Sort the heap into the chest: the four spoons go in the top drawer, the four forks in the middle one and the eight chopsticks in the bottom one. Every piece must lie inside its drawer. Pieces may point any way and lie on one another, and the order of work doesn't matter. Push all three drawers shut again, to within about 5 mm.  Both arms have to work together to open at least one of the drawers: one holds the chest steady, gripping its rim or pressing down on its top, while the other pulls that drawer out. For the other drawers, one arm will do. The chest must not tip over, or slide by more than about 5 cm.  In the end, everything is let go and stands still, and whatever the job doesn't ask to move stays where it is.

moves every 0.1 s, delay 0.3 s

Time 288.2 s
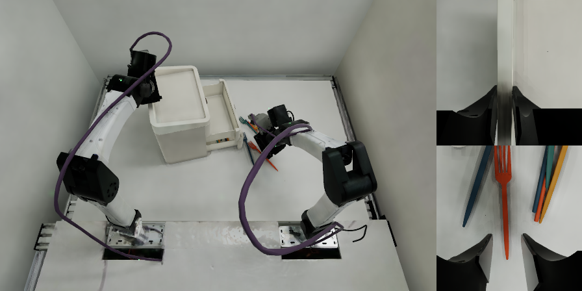C560 R552727370475592531579501562034 L443676398482570569597501524016

R500498501 L500506501
R500498501 L501506500
R499501501 L501506500
R499504501 L501506500
R499505501 L500506501
R499508500 L500506501
R499510499 L500506501
R500510498500499500500 L501506501
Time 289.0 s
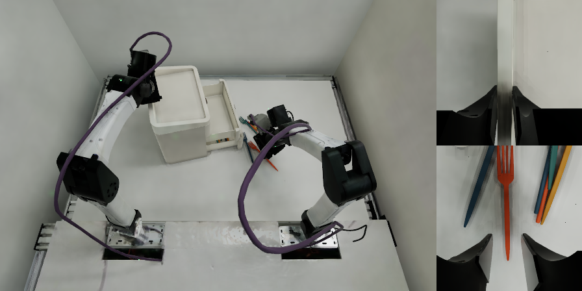C560 R552728370474592531578501563034 L443676398482570569597501524016

R500511498 L501506501
R500511498 L501506501
R501510499 L500506501
R501511498 L500506501
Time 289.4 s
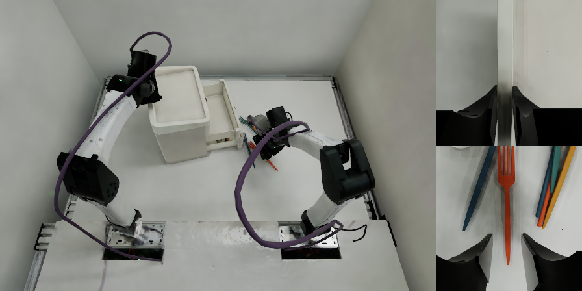C560 R551730370474591531578501563034 L443676398482570569597501524016

R501511499 L500506501
R500510499 L501506500
R500510499 L501506500
R500511499 L501507501
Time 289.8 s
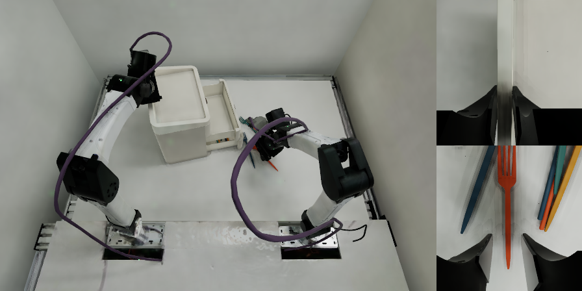C560 R552732370474592531577501563034 L443676398482570569597501524016

R501510499 L500506501
R501511498 L500506501
R501511498 L500506501
R501510499 L501506501
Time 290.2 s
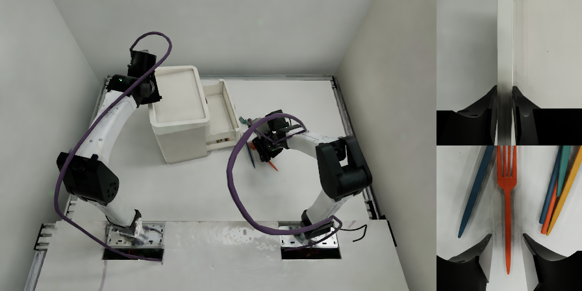C560 R551735370474591531577501563034 L443676398482570569597501524016

R501510499 L501506501
R501511499 L501506500
R500500500 L500506500
R500500500500500500500 L500506501
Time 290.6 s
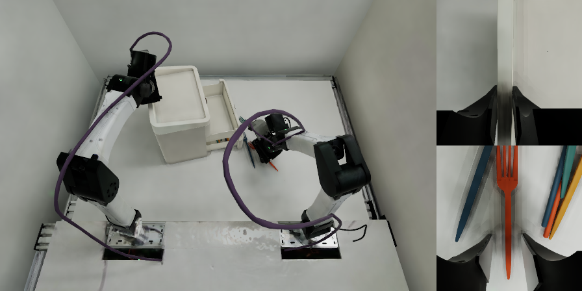C560 R551737370474591531577501563034 L443676398482570569597501524016

L500506501
L501506500
R501501499499500500466 L501507500
R501500499499500500466 L501507501
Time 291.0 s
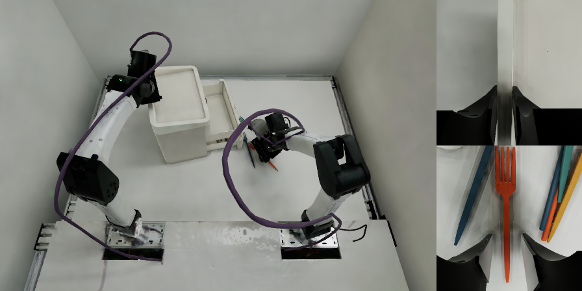C560 R551737371473591532577500563034 L443676398482570569597501524016

R500501498499500500479 L500506501
R501501498499500500495 L500506501
R501501498499500500495 L501506500
R501501498499500500495 L501506500
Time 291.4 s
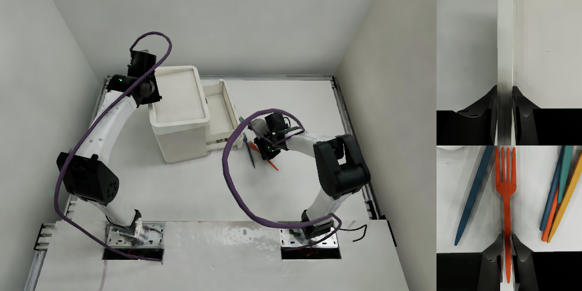C560 R551737372473591533577500563006 L443676398482570569597501524016

R501485498 L501506501
R501469499 L500506501
R501453499 L500506501
R500440501 L500506501
R501450501 L500506501
R502469498 L501506500
R504488493 L501506501
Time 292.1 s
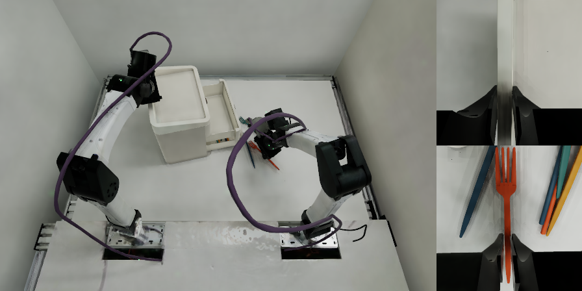C560 R551731371473592530577502564006 L443676398482570569597501524016

R504495494 L501506500
R503494498 L500506501
R502493500 L500506501
R502493501 L500506501
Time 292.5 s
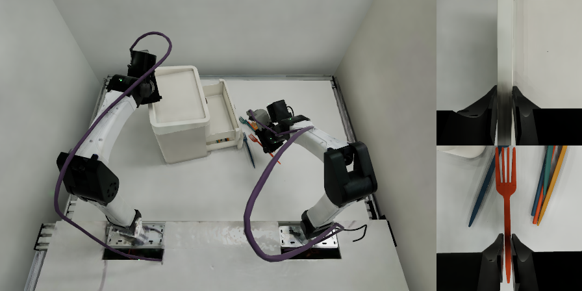C560 R550723372473591531577501564006 L443676398482570569597501524016

R501492501 L501506500
R501492502 L501506501
R501492502 L501506501
R501492503 L500506501
